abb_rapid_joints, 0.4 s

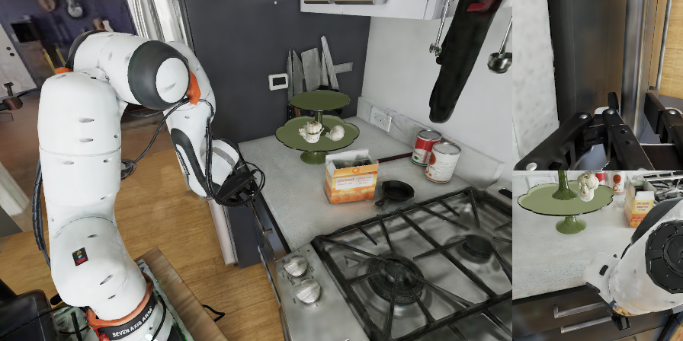R joints -5 20 24 -137 -90 155 35, 488 168 -87, 41 -19 -89, -81 37 -45, 31. Camera 51 -484 584, 50 66 -56, 75 -65 -11
MoveAbsJ [-4.9,20.4,24.4,-137.3,-89.7,154.7,34.9], vmax, fine, tool0;
g_MoveTo 31.2;

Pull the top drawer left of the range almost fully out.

MoveAbsJ [-4.6,20.4,24.4,-137.3,-89.7,154.5,35.1], vmax, fine, tool0;
g_MoveTo 27.5;
